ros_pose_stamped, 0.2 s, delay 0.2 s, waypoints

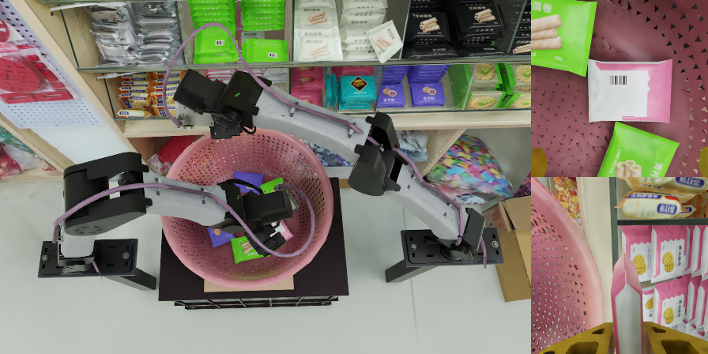R 285 92 132, 46 17 -87, 88 -1 47, 14. L 70 11 -25, 11 -26 -96, -85 -53 5, 85. Camera -173 -3 979, 34 1 -94, -3 -100 -2
right_pose: {position: {x: 0.2846, y: 0.0918, z: 0.1321}, orientation: {x: 0.671, y: 0.696, z: 0.229, w: 0.111}}
right_gripper: {position: 0.0144}
left_pose: {position: {x: 0.0704, y: 0.0108, z: -0.0251}, orientation: {x: 0.866, y: -0.479, z: 0.111, w: 0.088}}
left_gripper: {position: 0.0845}

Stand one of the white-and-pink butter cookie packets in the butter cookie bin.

right_pose: {position: {x: 0.2927, y: 0.0922, z: 0.1307}, orientation: {x: 0.668, y: 0.694, z: 0.237, w: 0.129}}
right_gripper: {position: 0.0109}
left_pose: {position: {x: 0.0651, y: 0.0121, z: -0.0325}, orientation: {x: 0.860, y: -0.490, z: 0.099, w: 0.100}}
left_gripper: {position: 0.0858}
